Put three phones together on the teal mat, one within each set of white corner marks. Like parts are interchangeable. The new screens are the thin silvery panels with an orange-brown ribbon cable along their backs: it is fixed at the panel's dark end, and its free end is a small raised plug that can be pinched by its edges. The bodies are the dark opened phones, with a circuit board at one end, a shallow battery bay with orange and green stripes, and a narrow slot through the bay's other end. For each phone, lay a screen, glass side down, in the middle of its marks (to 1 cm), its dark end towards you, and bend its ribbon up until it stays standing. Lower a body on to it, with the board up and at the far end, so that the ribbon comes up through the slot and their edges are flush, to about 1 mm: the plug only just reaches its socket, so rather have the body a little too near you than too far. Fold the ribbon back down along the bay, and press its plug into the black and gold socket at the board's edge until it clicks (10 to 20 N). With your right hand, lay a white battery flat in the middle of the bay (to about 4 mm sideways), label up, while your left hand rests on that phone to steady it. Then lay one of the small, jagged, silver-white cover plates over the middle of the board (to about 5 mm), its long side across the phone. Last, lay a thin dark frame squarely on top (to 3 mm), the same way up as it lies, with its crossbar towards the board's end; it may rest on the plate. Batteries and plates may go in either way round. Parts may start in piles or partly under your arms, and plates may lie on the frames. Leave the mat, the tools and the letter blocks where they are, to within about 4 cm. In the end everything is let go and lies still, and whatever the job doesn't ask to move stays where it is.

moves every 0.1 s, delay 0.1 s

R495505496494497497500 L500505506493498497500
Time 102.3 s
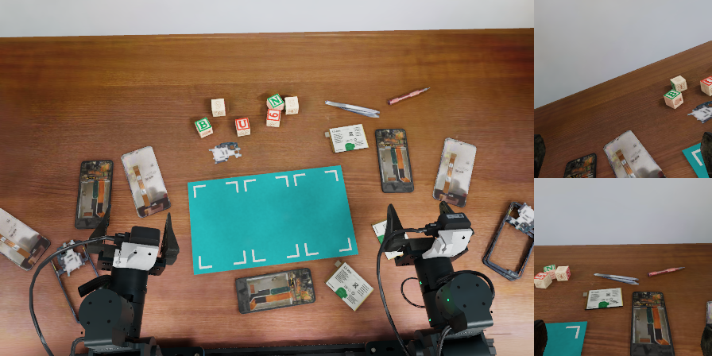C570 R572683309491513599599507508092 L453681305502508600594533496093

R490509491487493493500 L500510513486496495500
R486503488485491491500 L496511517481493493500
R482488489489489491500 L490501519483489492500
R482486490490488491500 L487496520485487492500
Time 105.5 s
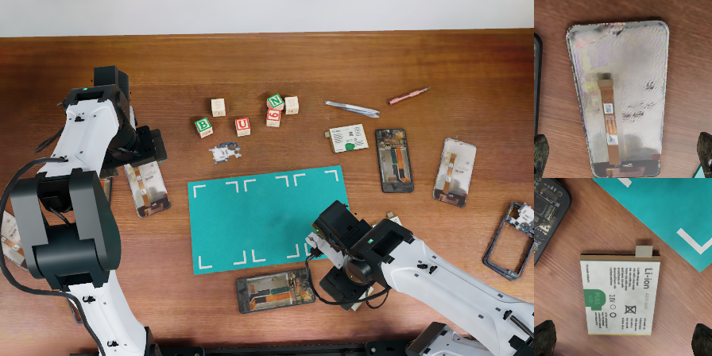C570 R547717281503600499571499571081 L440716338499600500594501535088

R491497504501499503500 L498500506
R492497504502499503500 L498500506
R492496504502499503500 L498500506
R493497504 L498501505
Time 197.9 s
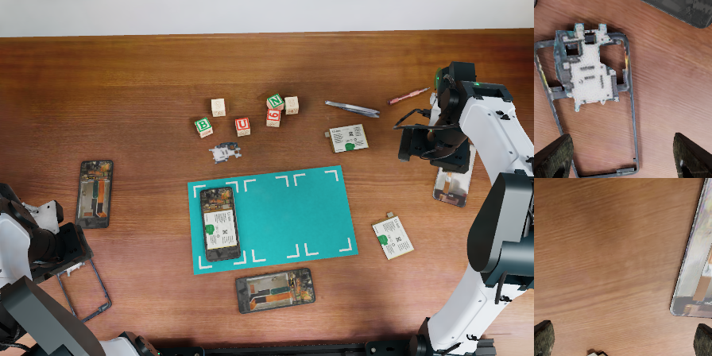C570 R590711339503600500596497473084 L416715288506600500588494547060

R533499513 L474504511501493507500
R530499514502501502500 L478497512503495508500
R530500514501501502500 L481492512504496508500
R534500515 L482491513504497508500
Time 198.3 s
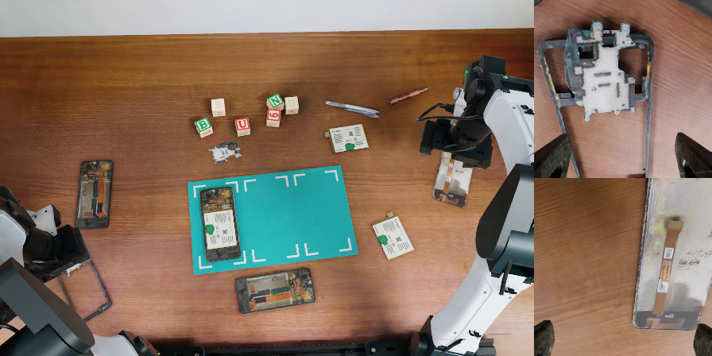C570 R599711341503600500595497470084 L413719287507600496586496550062

R532501513502502502500 L482491513505497507500
R522501511 L483492512505497507500
R516504510 L487494509503497505500
R513508509 L493496504502498503500
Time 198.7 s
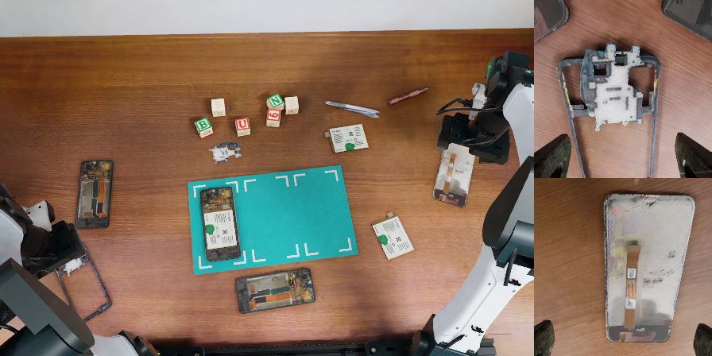C570 R608711344503600500594497467084 L410718290503600499585498552062

R513510508501500502500 L496497503
R513510507 L498498501
R513508508
R513507509503501501500
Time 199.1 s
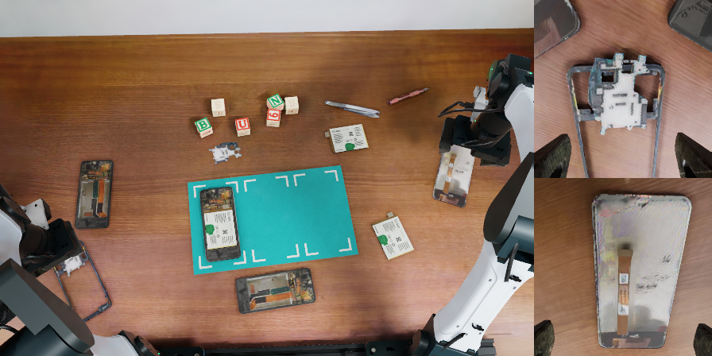C570 R610714343502600497594497467084 L409717290501600500585499553062

R513507510503501501500
R512507509503501501500
R511505509
R509503509503500501500
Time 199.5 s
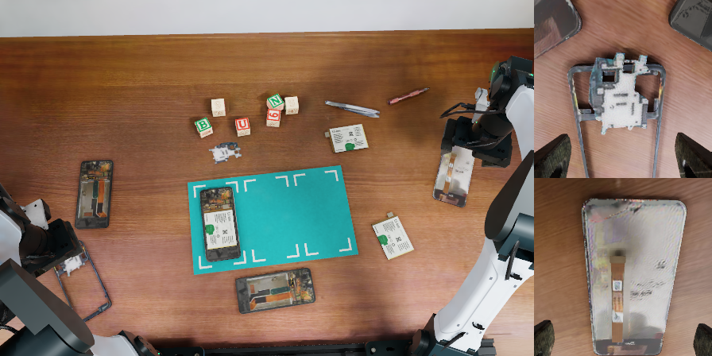C570 R611715344502600498594497467084 L409717290501600500585499553062

R508503508503500502500
R508502508503500502500
R508503508
R506502507
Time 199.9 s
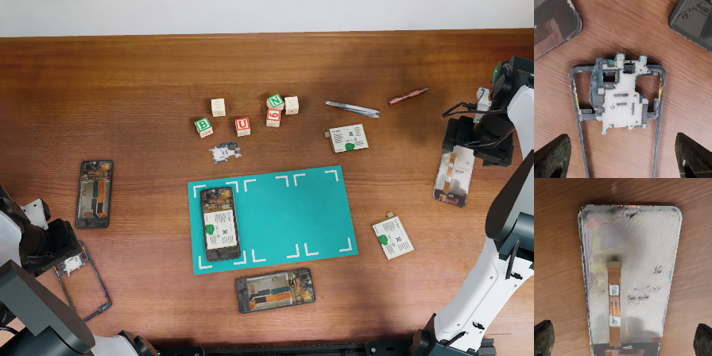C570 R613716345502600498594497466084 L409717290501600500585499553062

R502501505
R500500503
hold
hold
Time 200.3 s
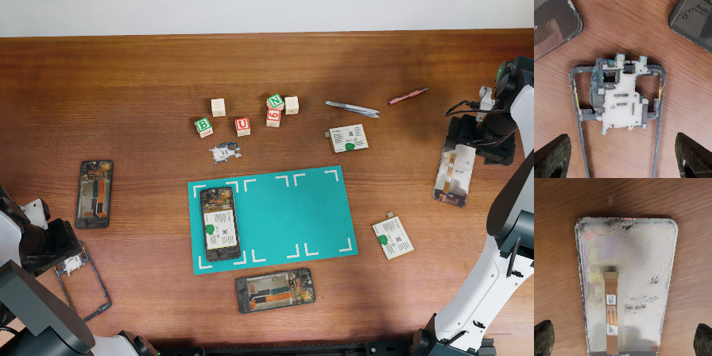C570 R614716346501600500594499467084 L409717290501600500585499553062

hold
hold
L502509498499500499500
L504516496498500499500
L507521492497500497500
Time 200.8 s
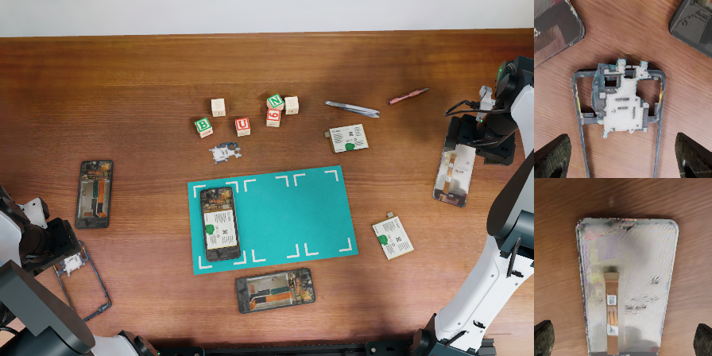C570 R614716346501600500594499467084 L408717292499600502585500553062

L511521487494500495500
L509521489494499495500
L505520493496499497500
L504520494496499497500
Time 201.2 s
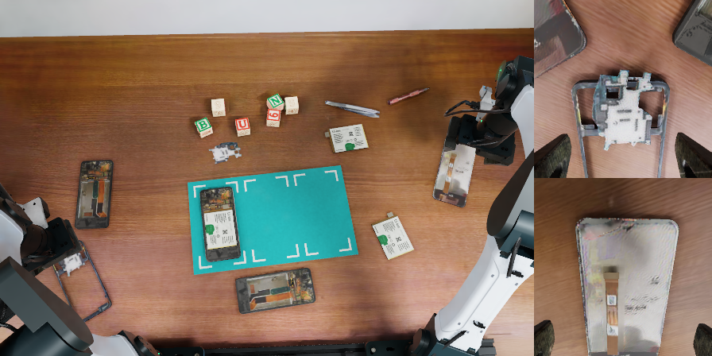C570 R614716346501600500594499467084 L407719292498600503585500553062

L505520493496499497500
L507518491495499496500
L508519489495499496500
L509521488495499496500
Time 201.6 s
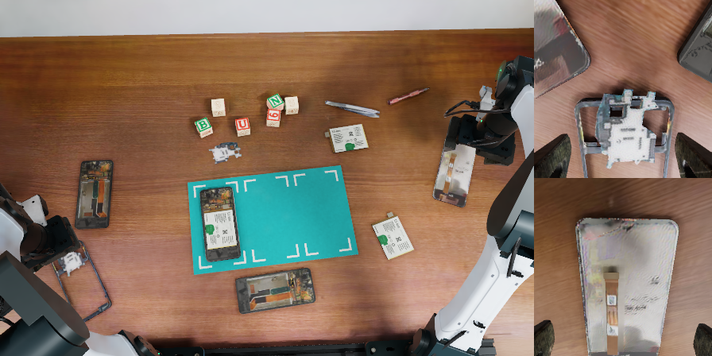C570 R614716346501600500594499467084 L405721294497600505585500553062

L510523488494499495500
L511520487494500495500
L511517487494500495500
L510514488495499496500
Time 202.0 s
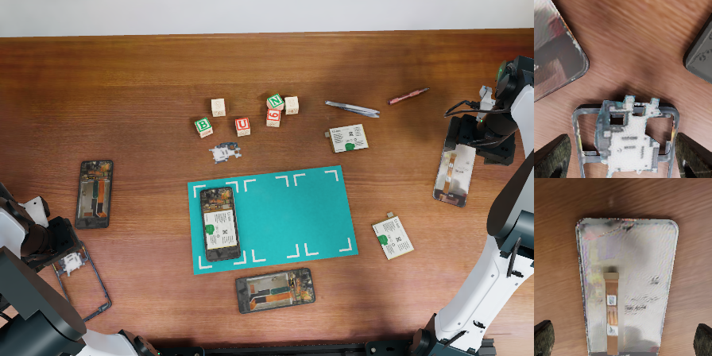C570 R614716346501600500594499466084 L405723294497600504584500554062

L510514488495499496500
L510514488495500496500
L510514488495500496500
L508511490496500496500
L505507494497500498500
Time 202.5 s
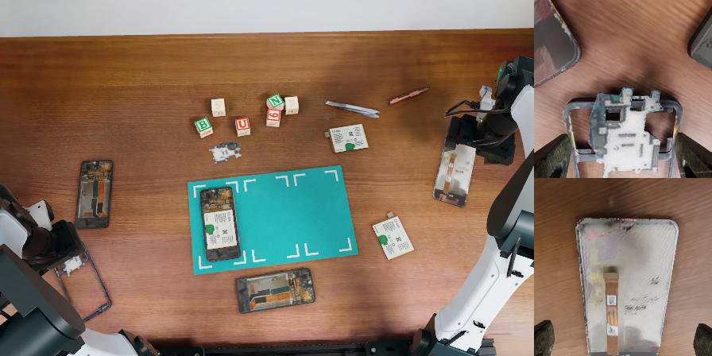C570 R614716346501600500594499466084 L407725292499600502584500554062

L502503498
L501501499
hold
hold
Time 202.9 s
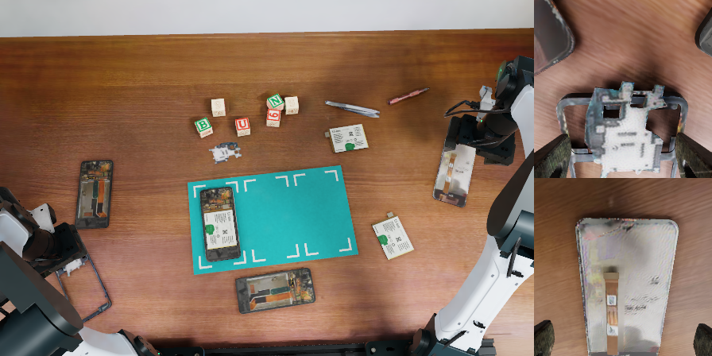C570 R614716346501600500594499466084 L407726291500600500584500554062

hold
L501500500500500500477
L501500500500500500477
L501500500500500500489
L501500500500500500494
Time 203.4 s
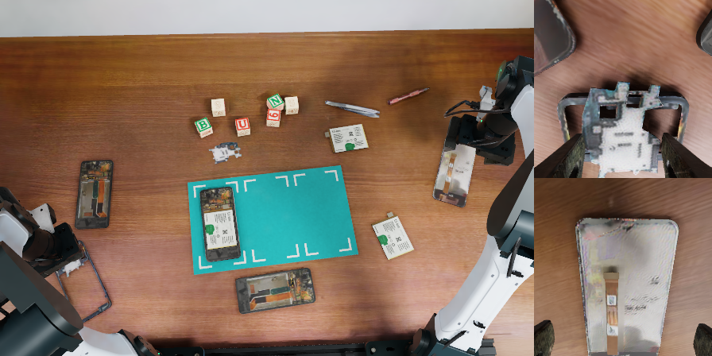C570 R614716346501600500594499466084 L407726291500600500584500554045

L501500500500500500494
L500500499500499500494
L500500499500499500504
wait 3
L494485507504500503500
L487470515507500506500
L498460517506506505500
L509455520505513504500
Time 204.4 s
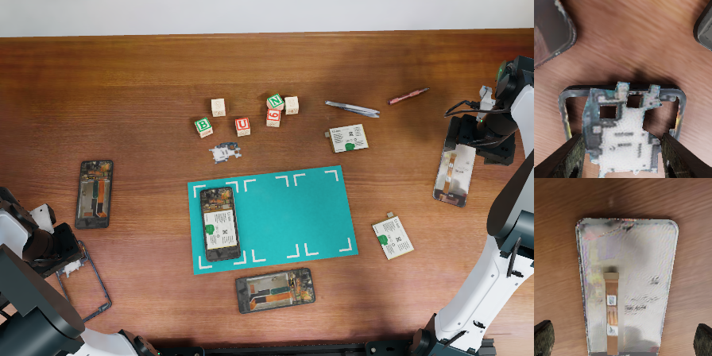C570 R614716346501600500594499466084 L408724291500600500584500554045

L521470516502519502500
L529487511500523500500
L520494508500518500500
L519495509501519500500
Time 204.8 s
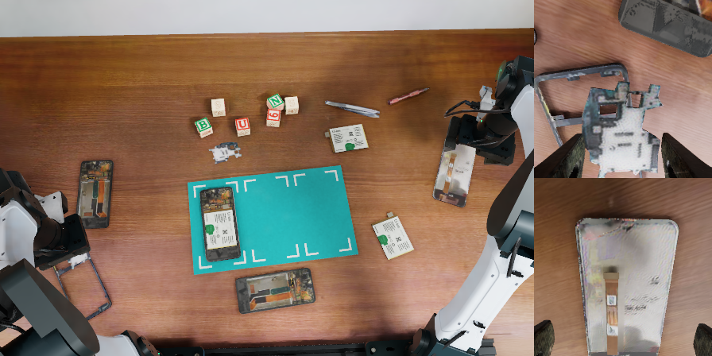C570 R614716346501600500594499466084 L415717293501600499592499540045

L520493513502522501500
L526492517503526501500
L528492517503528501500
L527490521504528502500
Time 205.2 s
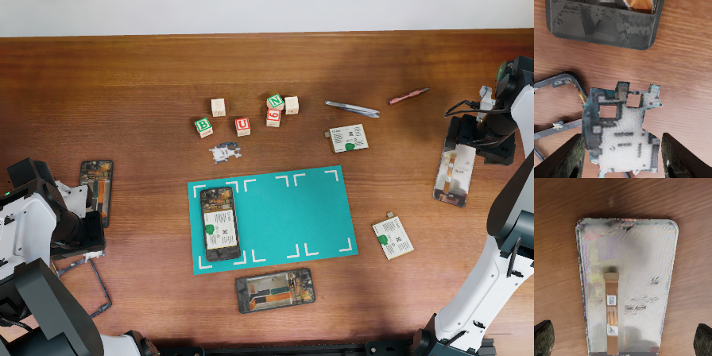C570 R614716346501600500594499466084 L423717297501600499598499520045

L526487525505528503500
L527492521503528501500
L528497518501528500500
L528496519501528500500
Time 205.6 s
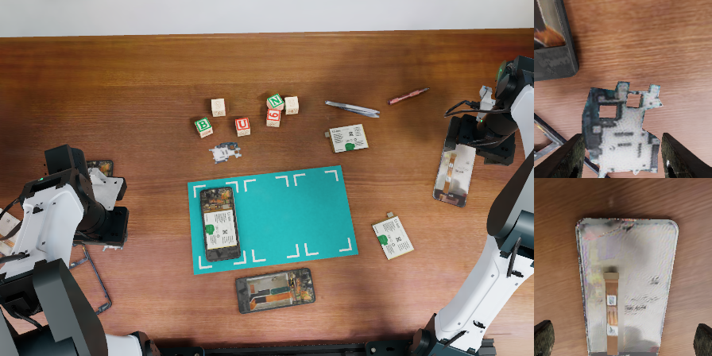C570 R614716346501600500594499466084 L433717301501600499600499493045

L529494520502528501500
L529491522503528501500
L529490524504528500500
L528491524504528500500
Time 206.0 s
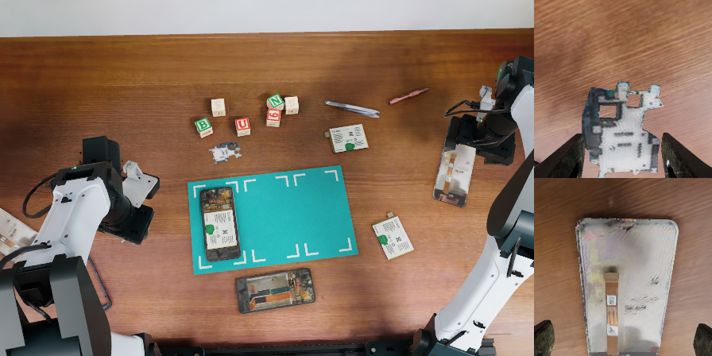C570 R614716346501600500594499466084 L443717304501600497594499466045

L529492523503528500500
L530492523503528500500
L531492523503528500500
L531492523503528500500
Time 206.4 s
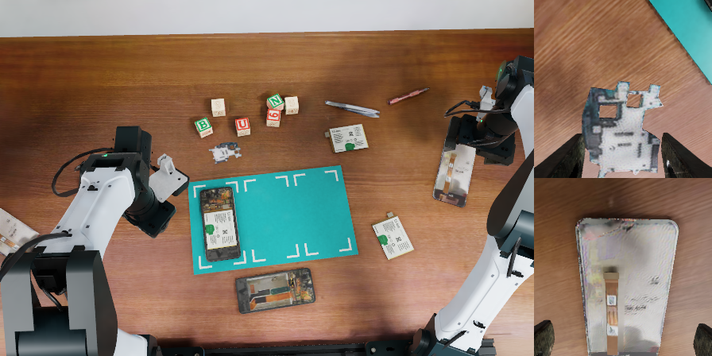C570 R614716346501600500594499466084 L452716309500600498581499442045

L532492523503529499500
L532492524503529499500
L532492523503529499500
L533492523503529499500
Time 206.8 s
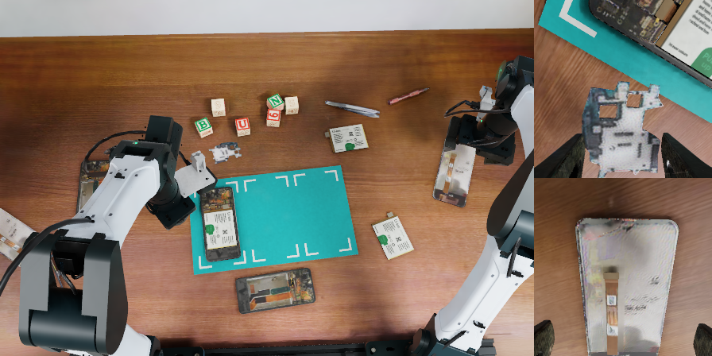C570 R614716346501600500594499466084 L462716314500600498563498422045

L533493523503529499500
L524493518503521499500
L522494517502520499500
L521494516502519499500
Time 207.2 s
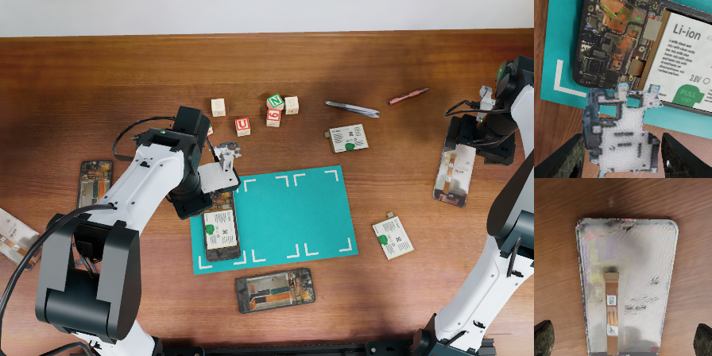C570 R614716346501600500594499466084 L470716318500600498542498409045

L523495518503519499500
L518495513502515499500
L514498512502512499500
L511500511502510499500
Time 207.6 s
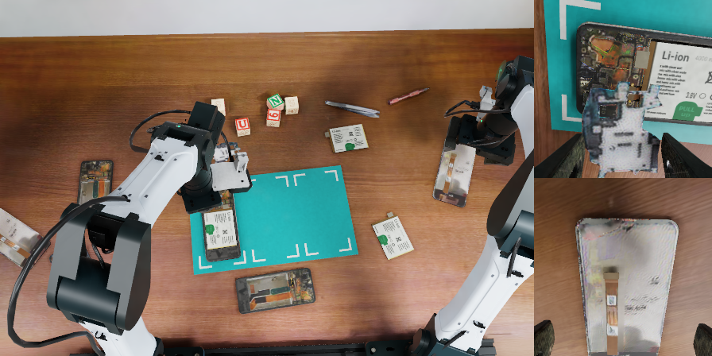C570 R614716346501600500594499466084 L475716320499600498529498404045

L511502511502509498500
L512502512503508498500
L512502513503508498500
L513502512503508498500
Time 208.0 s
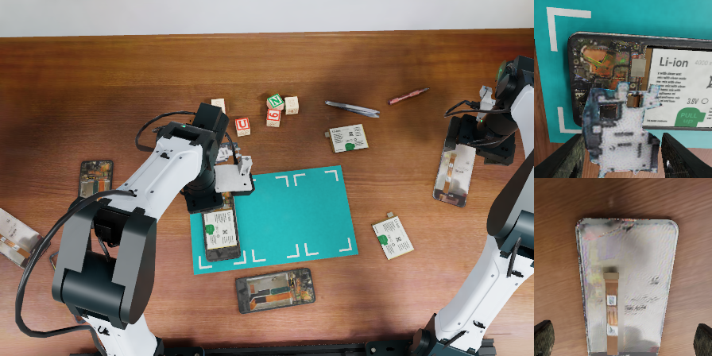C570 R614716346501600500594499466084 L476718320499600497524497403045

L512501512503508498500
L511499512503507498500
L509497511503505498500
L508495512504504498500
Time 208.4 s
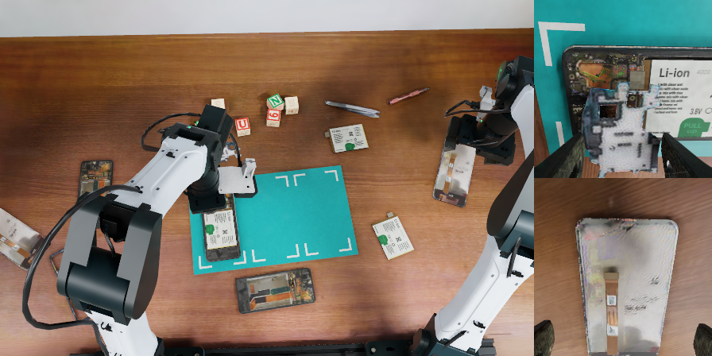C570 R614716346501600500594499466084 L477720320499600496520496402045

L508495512504504498500
L508495511503504498500
L508495511503504498500
L507496509503503498500
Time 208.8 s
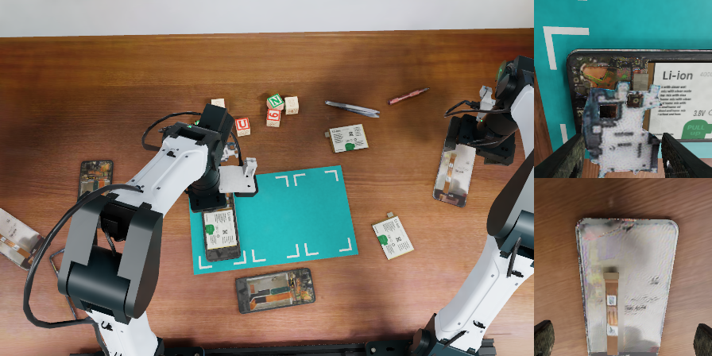C570 R614716346501600500594499466084 L478720321499600497519498402045

L504498505
L502499502
L502499501
hold
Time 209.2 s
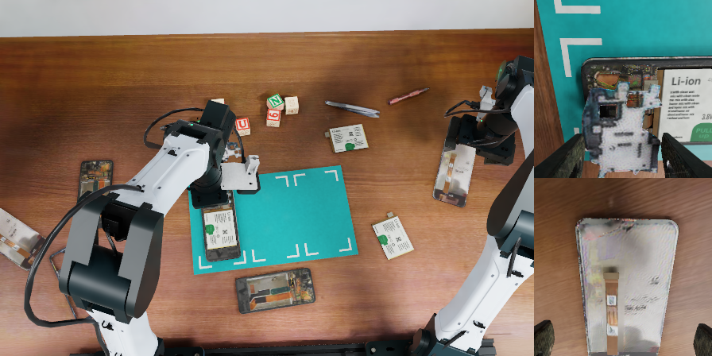C570 R614716346501600500594499466084 L479719323500600500517500401045

hold
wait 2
L500504500
L500508501501500498500
L500510500
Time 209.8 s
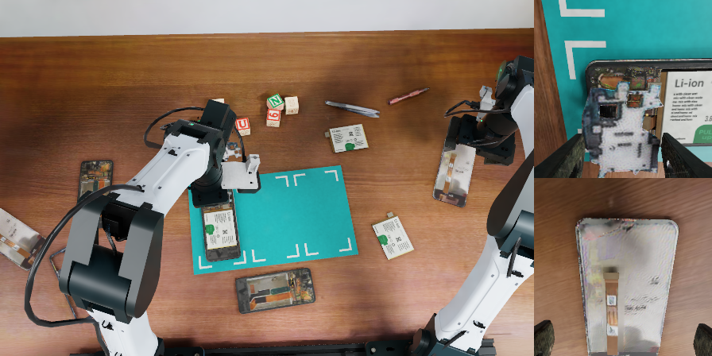C570 R614716346501600500594499466084 L479719324500600501516501401045

L498512495499500497500
L497513490497500498500
L496515488496500499500
L496515489496500499500
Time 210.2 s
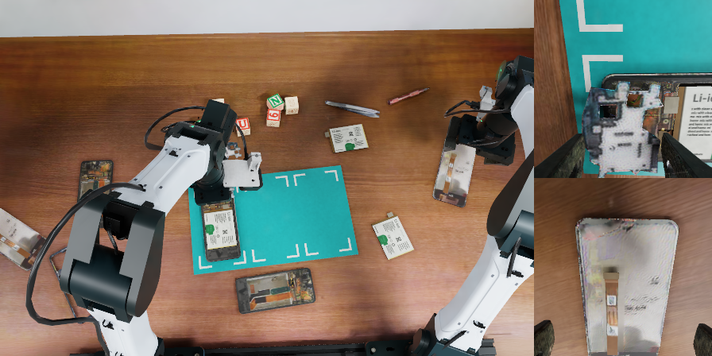C570 R614716346501600500594499466084 L481721326503600505515504401045

L495514490496499500500
L495511489496499500500
L494508490496499500500
L494507490496499500500
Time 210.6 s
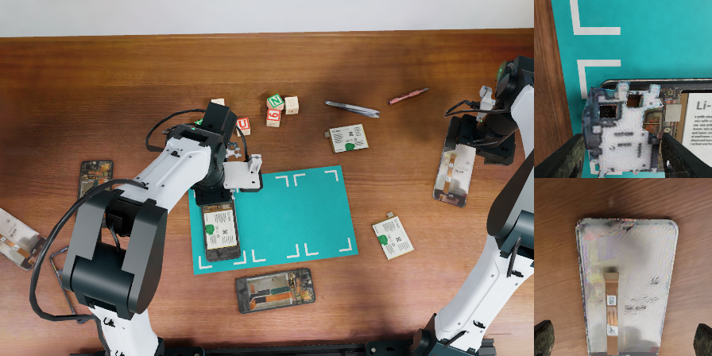C570 R614716346501600500594499466084 L481722326503600505515504401045

L495507490496499500500
L495507490496499500500
L495506491497499500500
L496504494
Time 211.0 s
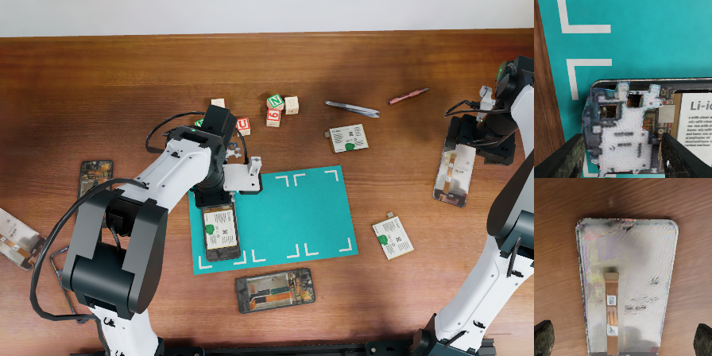C570 R614716346501600500594499466084 L480724325503600503515502401045

L497501498
hold
hold
hold
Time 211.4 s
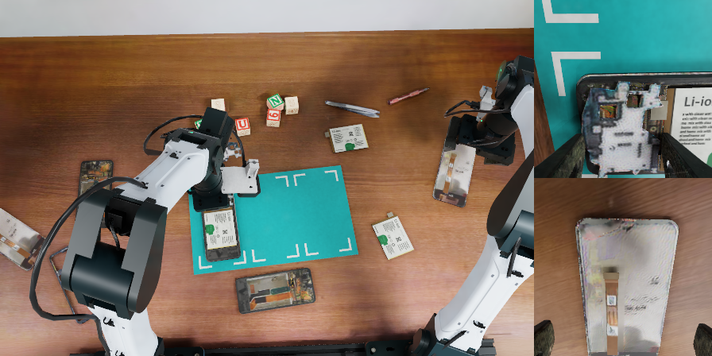C570 R614716346501600500594499466084 L480724324503600501516501401045

hold
L500499500500500500515
L500499500500500500515
L503483509505500498510
L506467517509500497500
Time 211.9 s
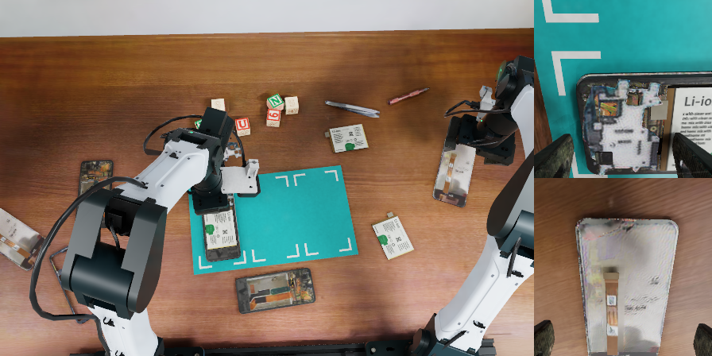C570 R614716346501600500594499466084 L480724324503600501516501401059

L496467505505495498500
L487468493502489499500
L486478490500488500500
L482487488500483500500
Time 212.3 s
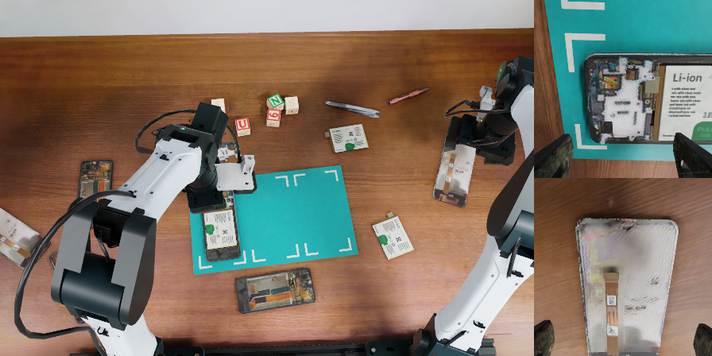C570 R614716346501600500594499466084 L478719323504600502518501402060

L478493486500479500500
L473492484500474500506
L473490485501472500506
L473490486501472500505
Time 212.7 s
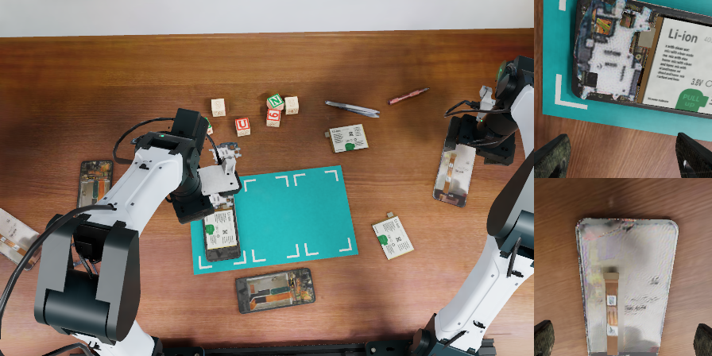C570 R614716346501600500594499466084 L470717318503600501539500408064

L473491485501472500500
L473492484501472500500
L473492484501472500500
L473492484501472501505
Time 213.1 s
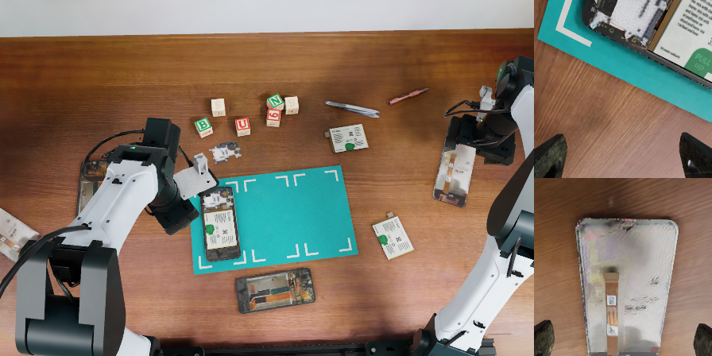C570 R614716346501600500594499466084 L461715313503600501562499422067

L472492484501472501505
L472492483500472501505
L472492483500472501500
L472493484501473501500
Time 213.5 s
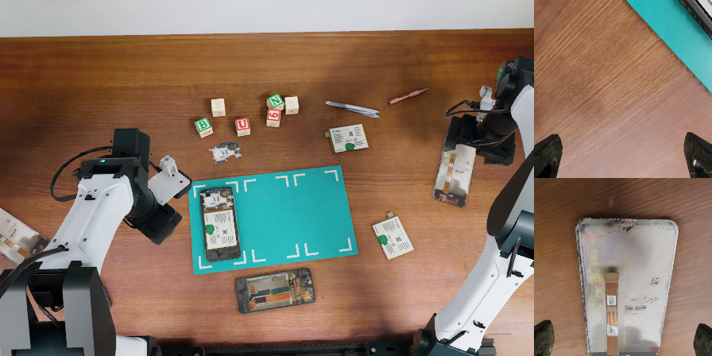C570 R614716346501600500594499466084 L451714307502600501581499442073

L472493483501473501500
L472493483500473501505
L472493483500473501505
L472494483500473501500
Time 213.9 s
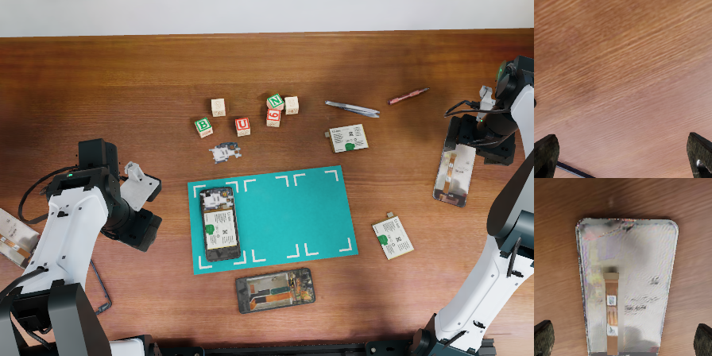C570 R614716346501600500594499466084 L442713302502600501594499466077

L473494482500473501500
L473494483500473501505
L473493483500473502505
L471490487502474502500
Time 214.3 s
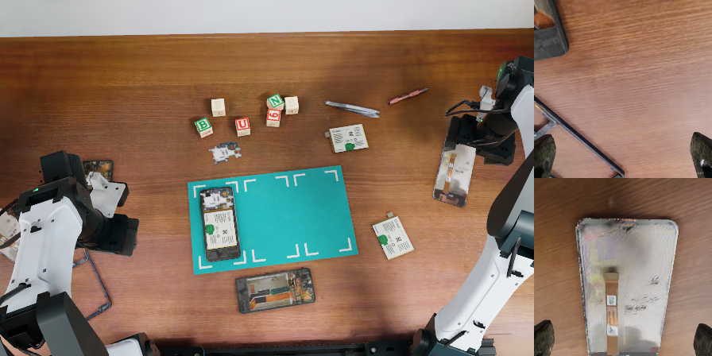C570 R614716346501600500594499466084 L432711296502600501600498494081

L468487491503474503500
L470493487501474502500
L472497485498474501500
L481497490498481501500
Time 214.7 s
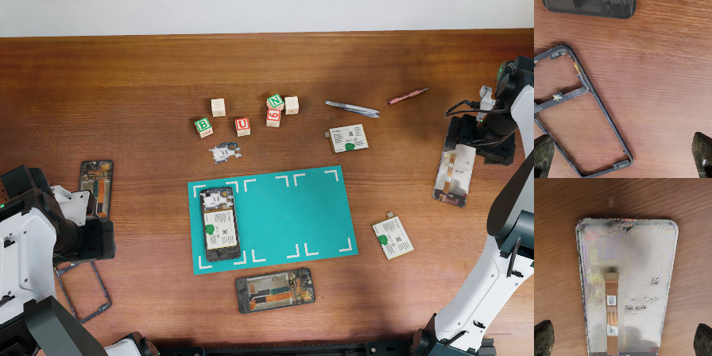C570 R614716346501600500594499466084 L423711291501600501598499521082

L482496492499483501506
L481495493500484502506
L480494493500484502500
L485494497500488502500
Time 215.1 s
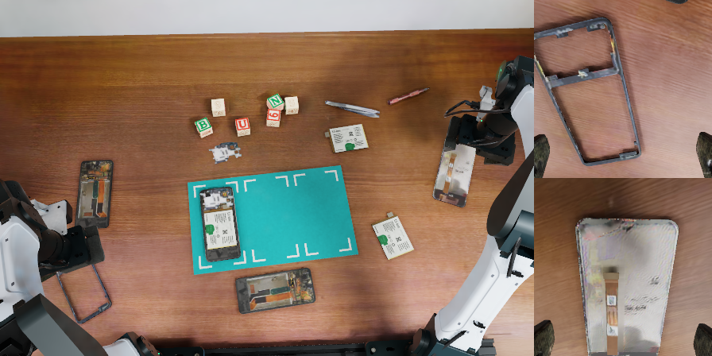C570 R614716346501600500594499466084 L418711286502600499593498538088

L488498500501491503500
L489500501501492503500
L490503499500493502500
L491505498500493502500
